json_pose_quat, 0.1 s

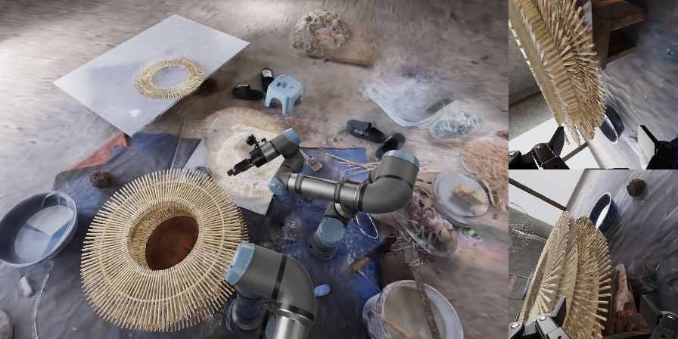R 477 -135 401, 52 76 -38, 17 -53 -83, 87. L 267 486 404, 83 -37 -41, -19 51 -84, 87. Camera 73 271 1284, 31 -46 -83, -83 -55 -1
{"right": {"position": [0.477, -0.135, 0.401], "rotation": [0.482, -0.828, 0.063, -0.280], "gripper": 0.087}, "left": {"position": [0.267, 0.486, 0.404], "rotation": [0.380, -0.308, 0.781, -0.389], "gripper": 0.087}}

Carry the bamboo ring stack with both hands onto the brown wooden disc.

{"done": true}
